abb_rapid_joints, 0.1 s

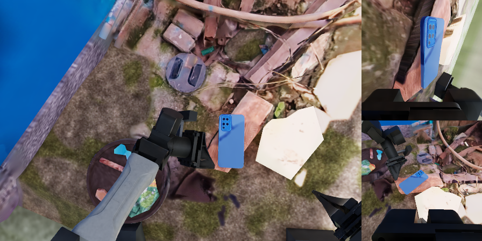R joints 6 60 47 -38 -29 -30, 250 -219 261, 50 53 -68, 72 -69 -1, 0. L joints -25 127 71 -19 52 -29, 277 15 114, -18 -79 -59, 3 -60 80, 28. Camera 420 37 760, -1 9 -100, 0 -100 -9
T_ROB_R: MoveAbsJ [5.6,59.7,46.6,-37.8,-28.6,-30.0], vmax, fine, tool0;
T_ROB_R: g_MoveTo 0.0;
T_ROB_L: MoveAbsJ [-24.7,127.2,71.4,-18.6,52.3,-28.9], vmax, fine, tool0;
T_ROB_L: g_MoveTo 28.1;

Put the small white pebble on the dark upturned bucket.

T_ROB_L: MoveAbsJ [-22.1,125.1,79.9,-25.1,51.9,-14.2], vmax, fine, tool0;
T_ROB_L: g_MoveTo 30.3;
